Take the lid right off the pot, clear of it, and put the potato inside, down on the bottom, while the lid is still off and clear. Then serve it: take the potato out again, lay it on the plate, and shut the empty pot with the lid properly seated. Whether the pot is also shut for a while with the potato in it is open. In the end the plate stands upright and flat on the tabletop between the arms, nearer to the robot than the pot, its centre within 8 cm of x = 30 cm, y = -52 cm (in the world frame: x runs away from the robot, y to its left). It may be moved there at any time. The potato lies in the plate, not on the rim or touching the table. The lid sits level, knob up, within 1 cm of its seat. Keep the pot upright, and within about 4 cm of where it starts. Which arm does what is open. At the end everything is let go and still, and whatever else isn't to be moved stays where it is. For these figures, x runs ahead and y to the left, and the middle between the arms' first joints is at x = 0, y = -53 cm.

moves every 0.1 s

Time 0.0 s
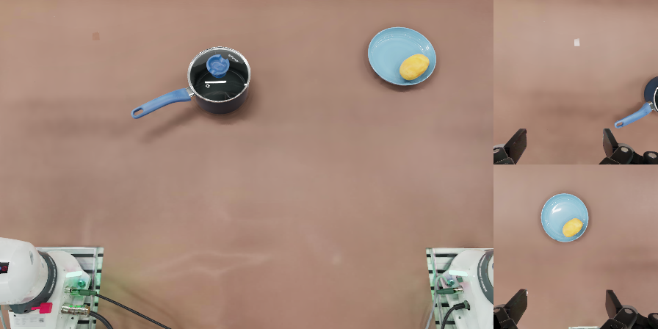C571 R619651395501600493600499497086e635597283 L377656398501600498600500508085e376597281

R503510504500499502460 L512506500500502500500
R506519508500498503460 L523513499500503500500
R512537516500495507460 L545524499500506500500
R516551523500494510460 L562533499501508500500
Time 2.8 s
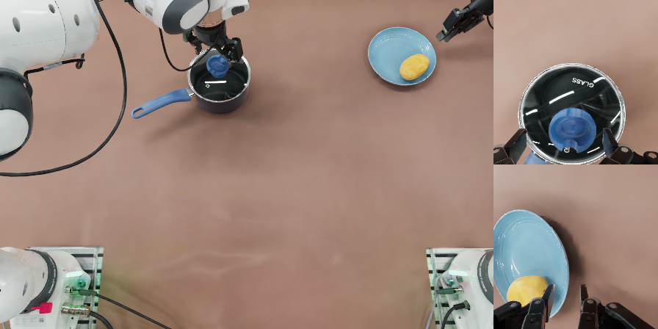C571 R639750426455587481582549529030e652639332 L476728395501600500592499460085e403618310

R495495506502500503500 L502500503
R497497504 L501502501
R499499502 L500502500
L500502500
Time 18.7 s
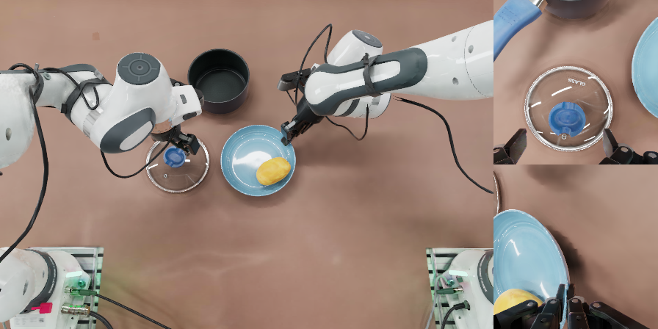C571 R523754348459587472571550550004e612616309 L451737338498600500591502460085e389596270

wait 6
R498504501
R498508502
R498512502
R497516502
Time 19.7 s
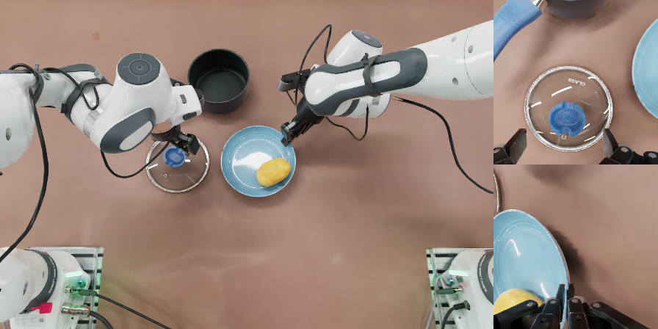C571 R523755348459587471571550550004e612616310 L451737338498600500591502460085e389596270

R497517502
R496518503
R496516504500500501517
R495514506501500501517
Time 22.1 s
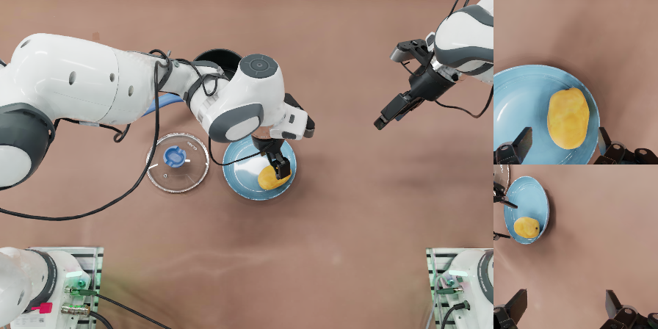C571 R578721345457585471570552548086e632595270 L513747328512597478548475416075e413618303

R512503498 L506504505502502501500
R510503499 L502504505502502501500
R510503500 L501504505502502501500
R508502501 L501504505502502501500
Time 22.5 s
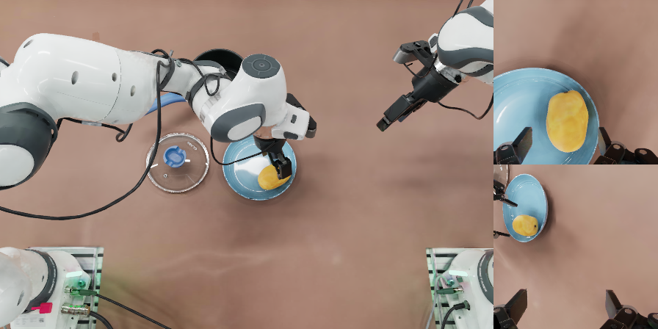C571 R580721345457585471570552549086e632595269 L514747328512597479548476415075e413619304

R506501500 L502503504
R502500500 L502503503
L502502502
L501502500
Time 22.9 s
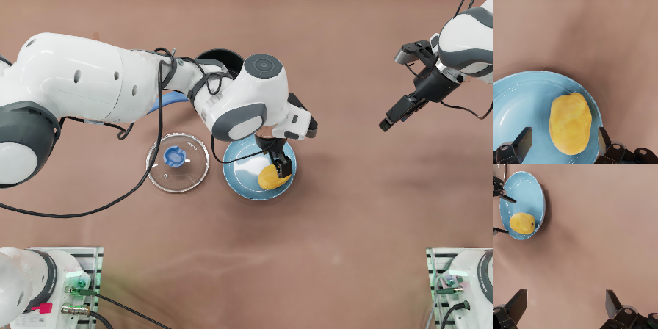C571 R581721345458586471570551550086e632594269 L514748329511597479546476415075e414619304

hold
hold
hold
hold
hold
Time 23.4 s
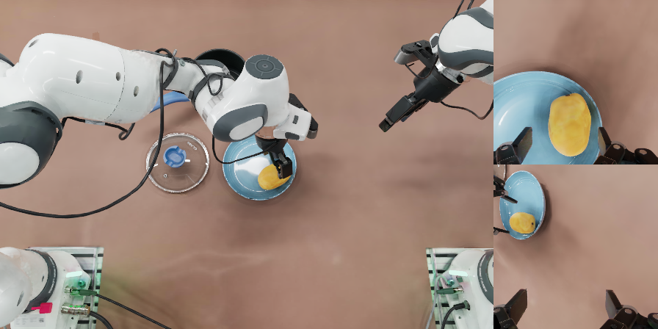C571 R581721345459586471570550550086e632594268 L515748329511597479546476415075e414620304

hold
hold
hold
hold
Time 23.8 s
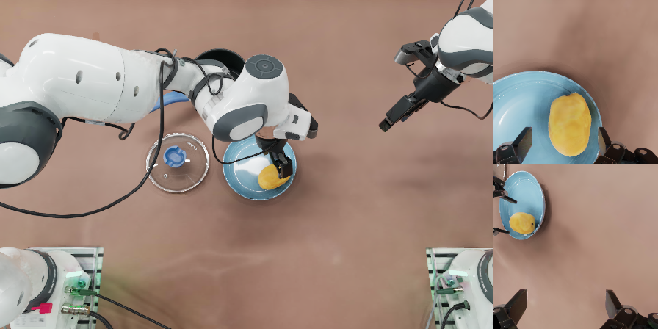C571 R581721345459586471571550550086e632594268 L515748329511597479547477415075e414620304

hold
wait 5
L500504496501499501500
L501510492
L502519490502498501500
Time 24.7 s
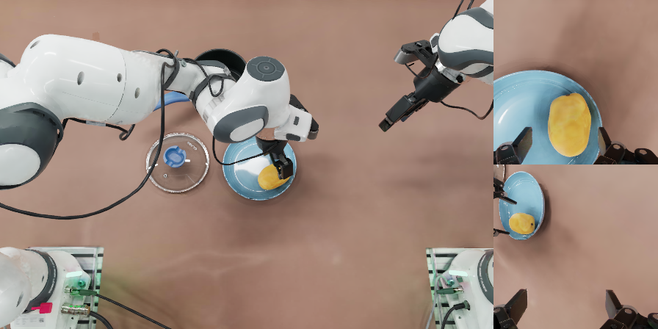C571 R581721345459586471571550550086e632594268 L515749328510598480548478415075e415620304

L503528489503498501500
L504531491
L504533492
L504528494
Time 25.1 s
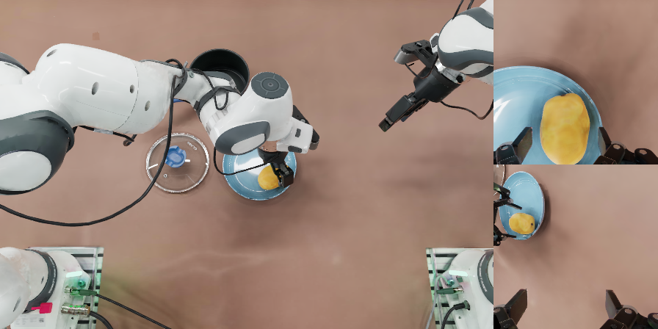C571 R581721345459586471571550550086e632594268 L515755325508598483549481415075e418622303

L504523497
L503516499
L504511500
L504508500
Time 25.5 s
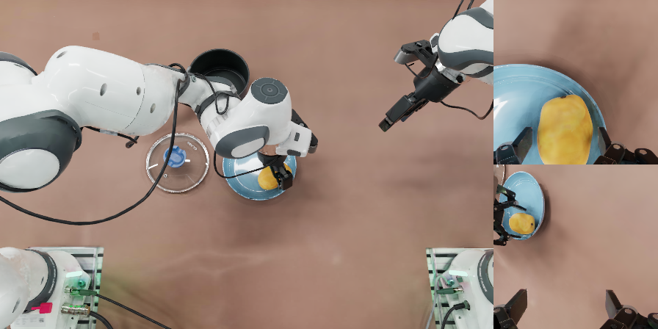C571 R581721345459586471571550550086e632594268 L515759325508598483549481415075e419623304

L504506500
L504506499
L504506499
L504506499499500499460
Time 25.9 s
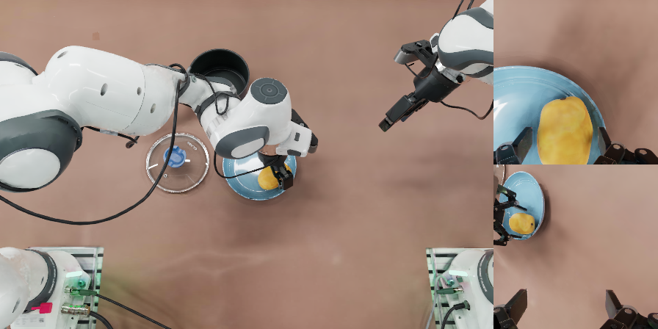C571 R581721345459586471571550550086e632594268 L515759325509598483549481415075e419624305

L502506499499500499460
L502504499499500499460
L502501500500500499460
L502501500499500499460
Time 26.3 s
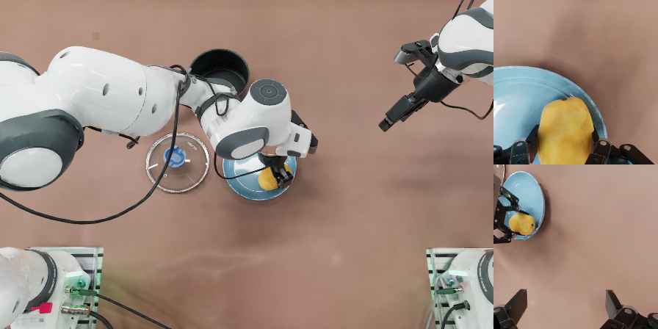C571 R581721345459586471571550550086e632594268 L515760325510598483549480415055e419624305

L502501500499500499460
L502501500499500499460
L502501500
L502501500
L502501500
L501501500
L501489500
L501476500
L496454507501500500490
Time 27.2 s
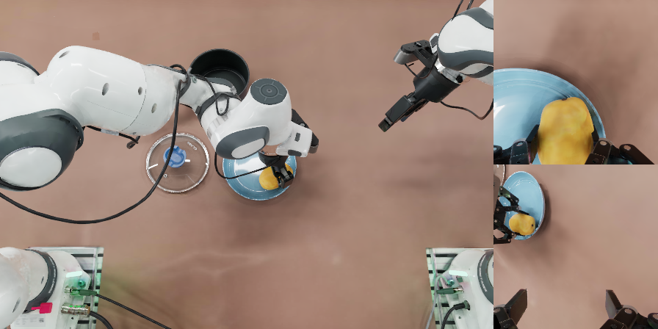C571 R581721345459586471571550550086e632594268 L516759325511598483549480415055e418623305

L490433513503500502490
L475423530504501504490
L463420543505501506490
L452434556506501506490
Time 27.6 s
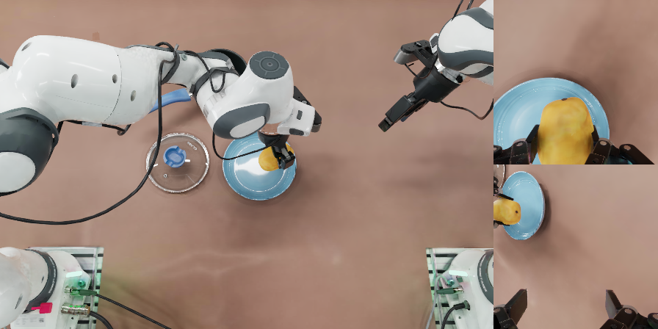C571 R581721345459586471571550550086e632594268 L514742335509599488551485415055e413617302

L447451563505501506490
L446471567505502506490
L446484570505502506490
L449493571505503506490
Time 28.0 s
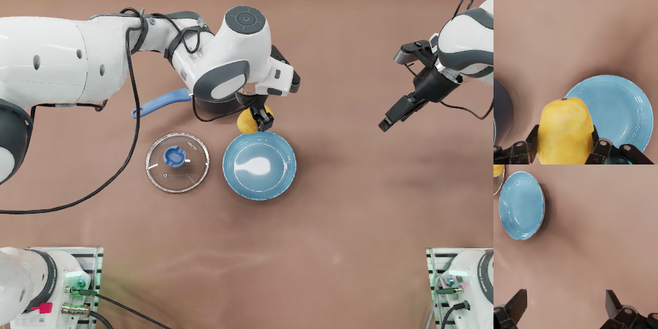C571 R581721345459586471571550550086e632594268 L500734357506600495552493415055e407614302

L451496571505503506490
L455498570503503506490
L458500569502503505490
L464501562500503503490
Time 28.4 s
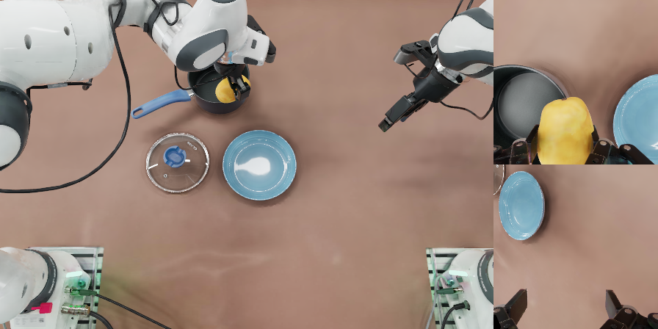C571 R581722345459586471571550550086e632594269 L486734379502600501553500415055e404616306

L468501555499503502490
L476500542498503502490
L481498532498504502490
L489495517498504502490
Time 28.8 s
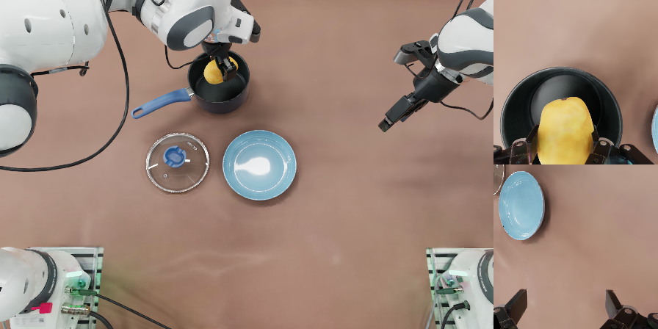C571 R581722345459586471571550550086e632594269 L479736393502600501553500415055e403620312

L494493508498504502490
L496492501498503502490
L496491499498503503490
L496492498498503503490
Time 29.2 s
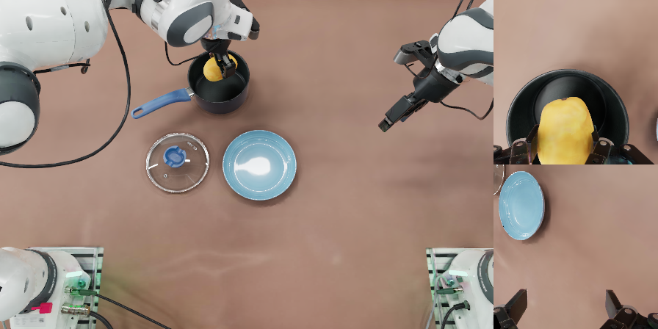C571 R581722345459586471571550550086e632594269 L479736394502600501552500415055e403621313

L496492498499503502490
L498493499499503502490
L499495499
L499496498
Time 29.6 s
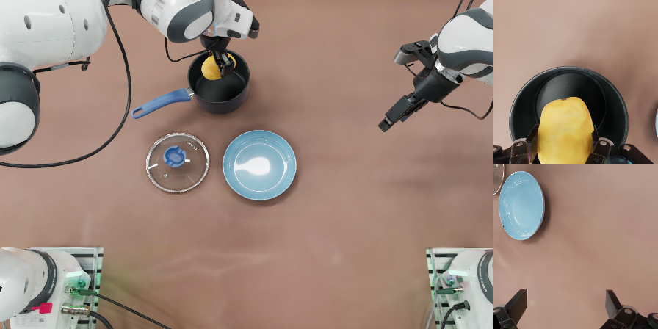C571 R581722345459586471571550550086e632594269 L478735394500600499550500413055e403621313

L500498499
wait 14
L499509499
L499519499
L500535500
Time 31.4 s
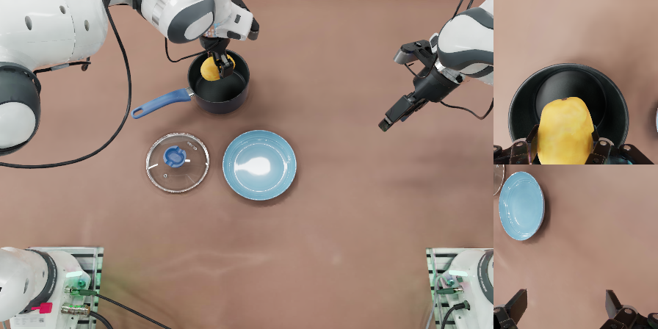C571 R581721345459586471571550550086e632594269 L477736393498600499549500413055e404622314

L503550501
L506557503
L508559503
L509551503501498498490
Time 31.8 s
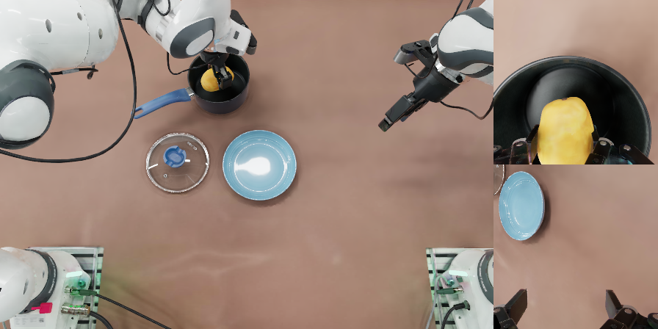C571 R581721345459586471571550550086e632594269 L476751393498600498548499412055e405627317

L509543504502498498490
L509530505502497498490
L509521506502497498490
L508513506502497499517
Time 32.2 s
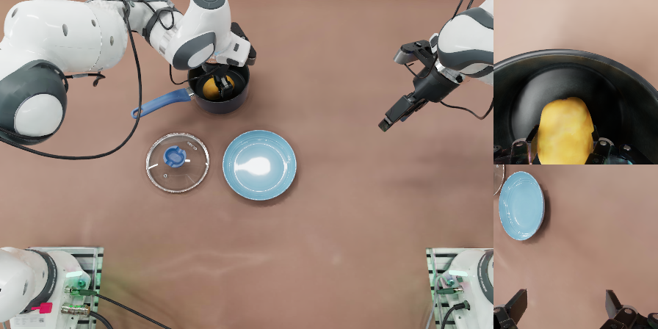C571 R581721345459586471571550550086e632594269 L476760392499600498548499412055e407631320

L508507507502497499517
L508507506502497499517
L509507506502497499513
L507494504502496499500
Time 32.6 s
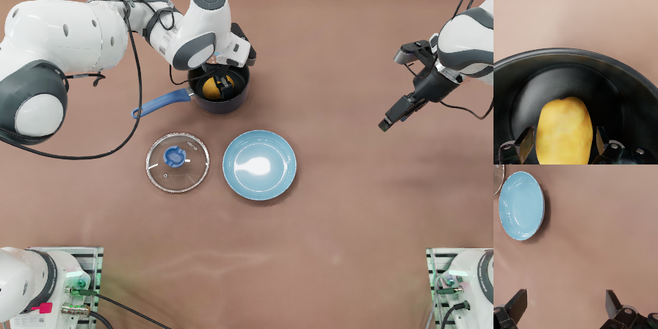C571 R581721345459586471571550550086e632594269 L476760392499600498547499412072e407631320

L506481501502496498500
L505463501502496498500
L505448500501497499500
L503446497500497499500
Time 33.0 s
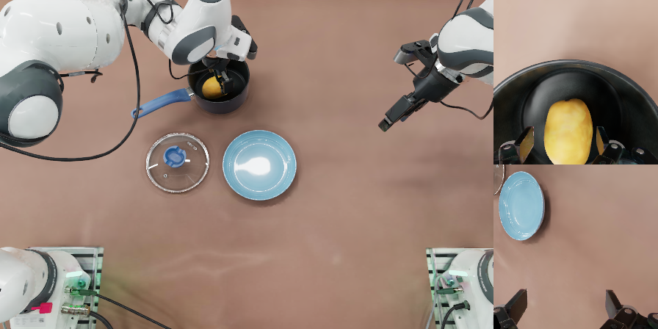C571 R581721345459586471571550550086e632594269 L477753394499600501547501412072e406628318

L503451495499496499500
L503468494499496498500
L503484492498496497500
L503496491497496497500
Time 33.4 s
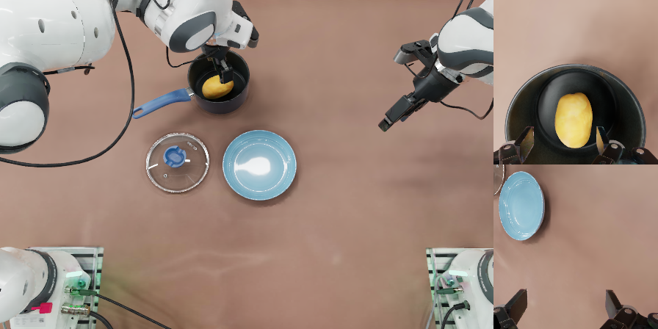C571 R581721345459586471571550550086e632594269 L477742395498600503547504412072e405623315

L503501490496496497500
L503501490496496497500
L504500491497496497500
L503499494498497498500
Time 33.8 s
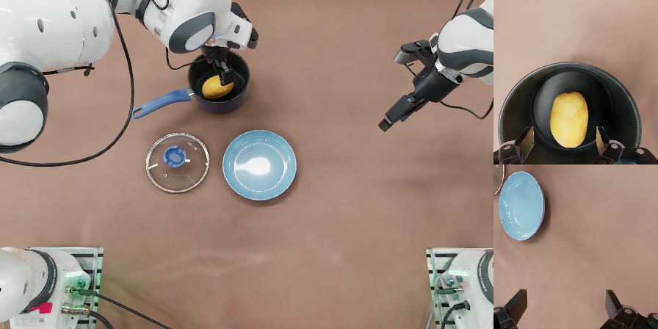C571 R581721345459586471571550550086e632594269 L477743394499600501548501413072e404623315

L502499496499498499500
L501498498
L501498499
hold
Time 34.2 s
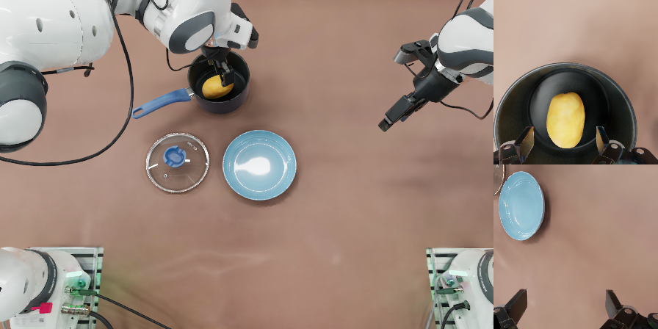C571 R581721345459586471571550550086e632594269 L478743393500600500550500413072e404623315

hold
hold
hold
hold
hold
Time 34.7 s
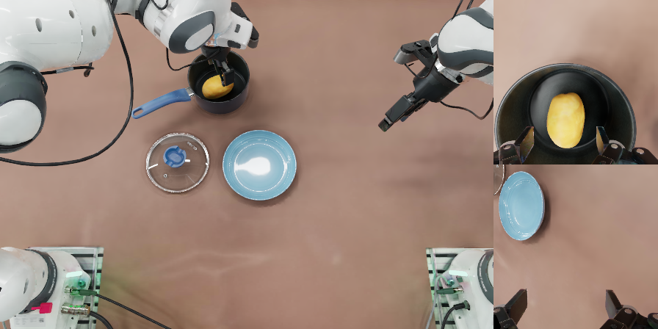C571 R581721345459586471571550550086e632594269 L478742393500600500550500413072e404623315

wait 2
L496509500
L494517500500502500500
L494531500500503500500
L496542503501504499500
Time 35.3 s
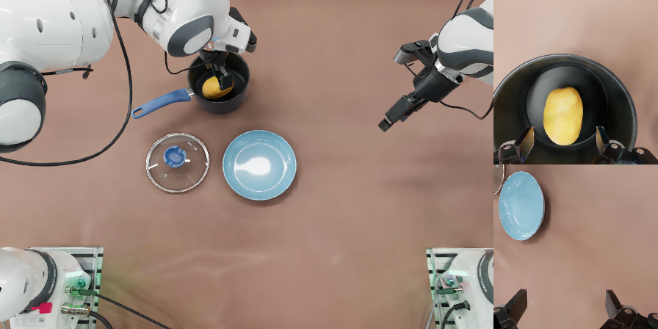C571 R581721345459586471571550550086e632594269 L476746391499600498550499413072e404624315

L499547506501504499500
L502549508502505499500
L504541511502505499500
L505533512503505499500
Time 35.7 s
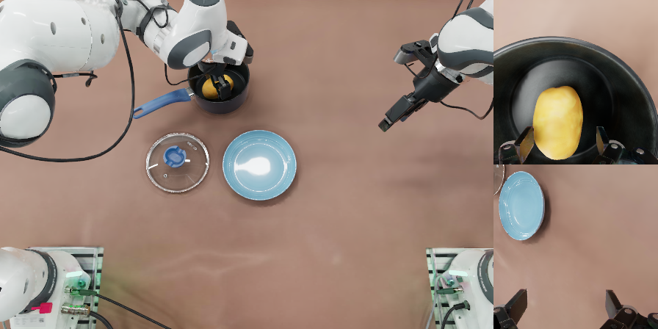C571 R581721345459586471571550550086e632594269 L475755389499600497550498413072e405627318

L505522512503505499500
L505515512503505500500
L505511513503505500500
L505509513503505500500
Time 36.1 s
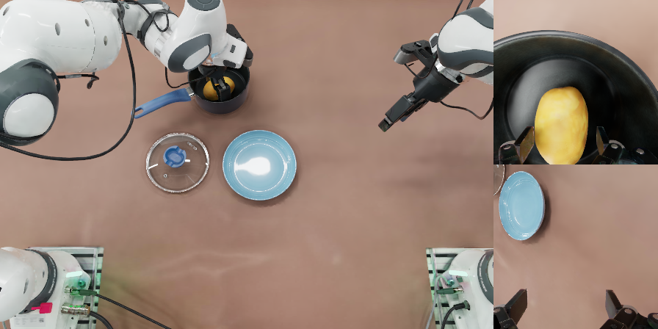C571 R581721345459586471571550550086e632594269 L475759389500600497550497413072e405628319

L505509513503504500500
L505509513503504500500
L505509512503504500460
L505508509502503500460
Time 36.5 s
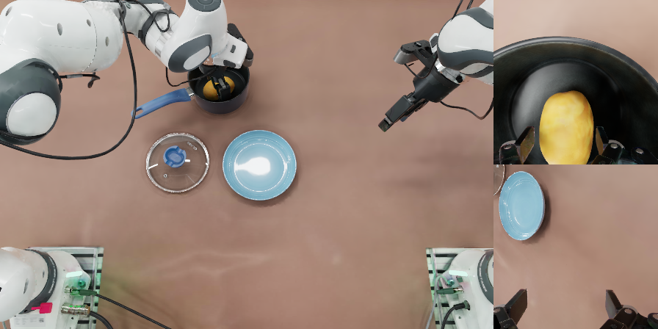C571 R581721345459586471571550550086e632594269 L475760392500600499547499412065e405629319

L504506505501502500460
L503503503501500500460
L502504501500500500460
L501504500500500500460
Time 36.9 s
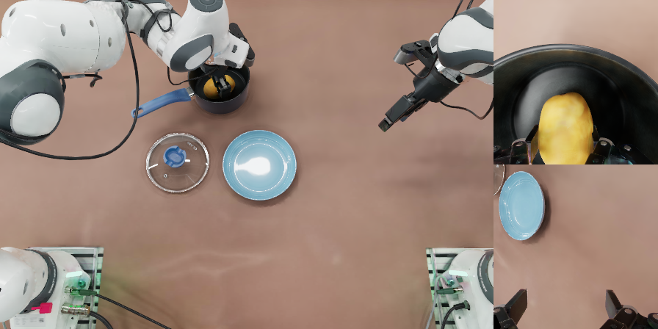C571 R581721345459586471571550550086e632594269 L476760393500600500546500411056e406630320

L501504500500499499460
L501504500
L501504500
L501504500
L501504500
L500492499
L499481498
L499458498
L499437496
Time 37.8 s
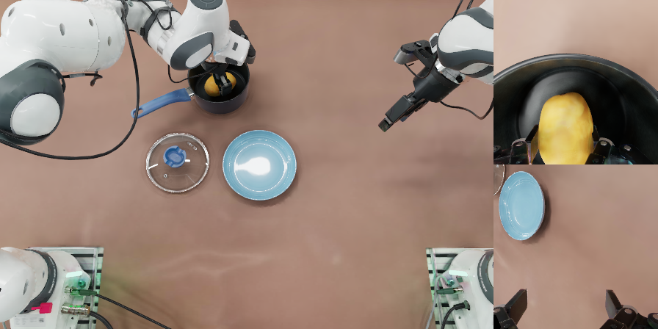C571 R581721345459586471571550550086e632594269 L477757395500600501546501411056e406629319

L499417487
L499406478
L507420455497499500490
L515440435496499500490
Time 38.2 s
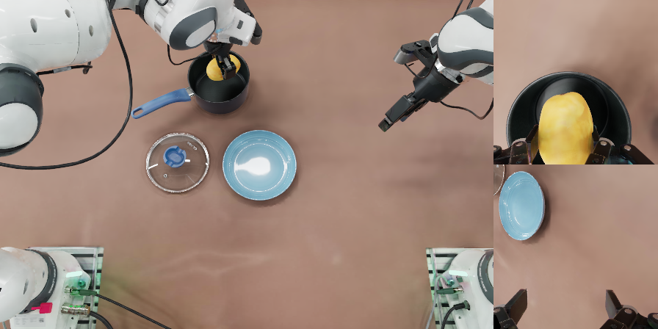C571 R581721345459586471571550550086e632594269 L481735393501600503545503411056e404621312

L521471417496499500490
L523493407496498501490
L523506405496496502490
L523510409497496501490
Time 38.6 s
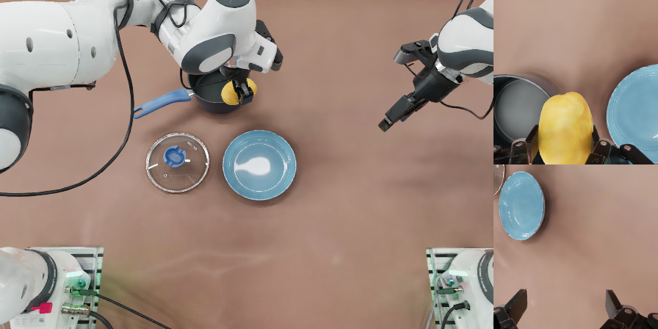C571 R581721345459586471571550550086e632594269 L492733370500600501543501410056e406615304

L522512413498495500490
L520513417499495500490
L516516423500495500490
L514520428500496501490
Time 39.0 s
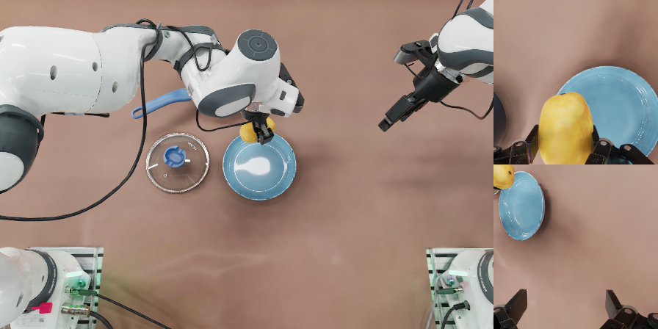C571 R581721345459586471571550550086e632594269 L503741348501600499543499410056e411615300

L508524442501496501490
L503527455501496501490
L498527473501496501490
L494527486501496501490
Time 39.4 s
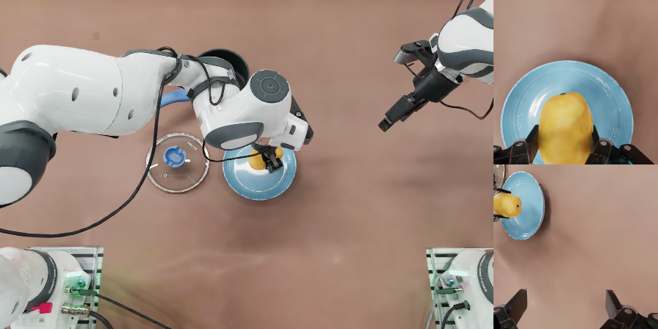C571 R581721345459586471571550550086e632594269 L507749334501600499543499410056e415616298

L492518495501496501490
L491509497501496501490
L492501497501496501490
L493496497501496501490
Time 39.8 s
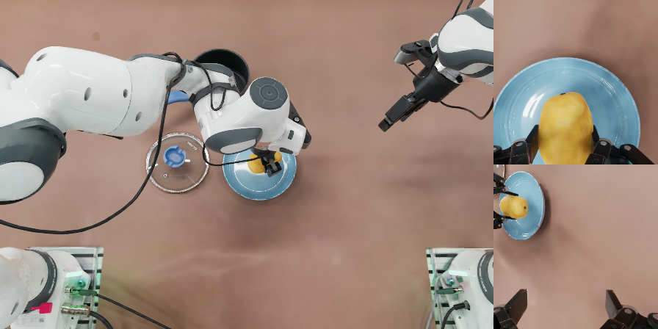C571 R581721345459586471571550550086e632594269 L507753334501600499544499410056e416618300

L493494497501497501490
L493494497501497501490
L493494497501497501490
L493494497
